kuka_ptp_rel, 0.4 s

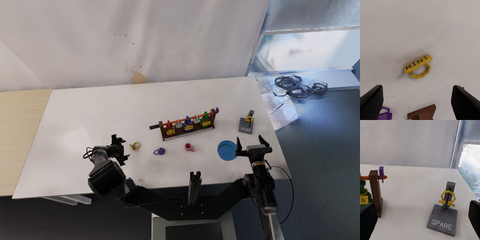R joints 0 0 1 0 13 -5, 185 -298 203, 99 -1 -16, 0 -100 9, 99. L joints 34 76 -25 -50 39 -28, 228 336 88, 45 -23 -86, 88 26 40, 72. Camera -183 39 1031, 52 -1 -86, -6 -100 -3

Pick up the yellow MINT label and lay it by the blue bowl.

L: PTP_REL {A1 3.74, A2 12.08, A3 -3.25, A4 -4.04, A5 4.11, A6 -1.84}
L: GRIP(71.5)
